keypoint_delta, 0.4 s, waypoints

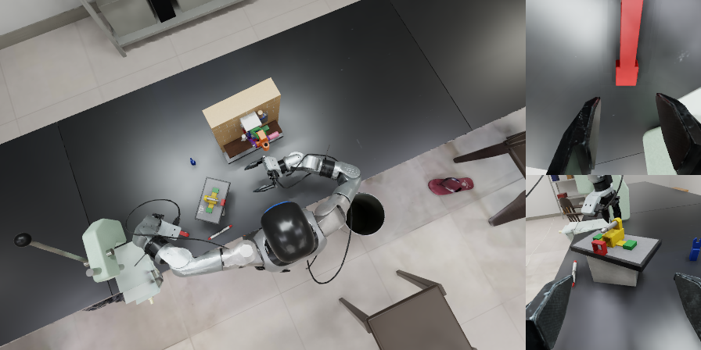R -50 1058 219, -92 12 -36, -35 12 93, 82. L -401 1133 67, -23 97 8, -34 0 -94, 42. Camera 1189, -1 98 22, 100 1 0

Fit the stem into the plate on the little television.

R500500501499501500500501500 L502500501497499496498498506
